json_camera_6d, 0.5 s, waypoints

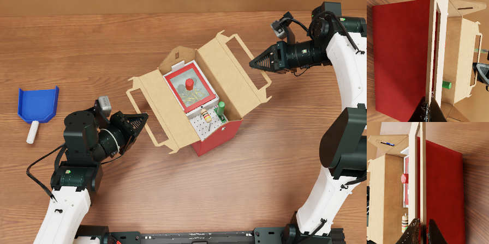R 185 -148 799, -82 9 57, 57 -3 82, 4. L -98 -10 772, 63 -48 61, 37 -51 -78, 4. Camera 910, 0 -33 -94
{"right": {"position": [0.185, -0.148, 0.799], "rotation": [-0.093, -0.995, 0.028, 0.569, -0.031, 0.821], "gripper": 0.004}, "left": {"position": [-0.098, -0.010, 0.772], "rotation": [-0.683, -0.716, 0.144, 0.368, -0.508, -0.779], "gripper": 0.004}}

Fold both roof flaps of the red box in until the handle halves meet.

{"right": {"position": [0.185, -0.148, 0.800], "rotation": [-0.096, -0.995, 0.024, 0.570, -0.035, 0.821], "gripper": 0.000}, "left": {"position": [-0.083, -0.037, 0.733], "rotation": [-0.654, -0.752, 0.087, 0.545, -0.548, -0.634], "gripper": 0.000}}
